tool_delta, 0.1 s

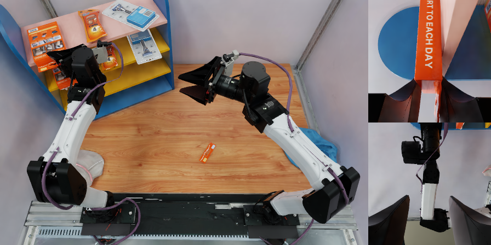R -6 526 445, -89 1 45, 1 100 -1, 55. L -423 538 570, -70 0 71, -1 100 -1, 19. Camera 965, -2 86 51, 100 2 0

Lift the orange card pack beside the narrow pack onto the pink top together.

R500500500500500500501 L501512482499503500531
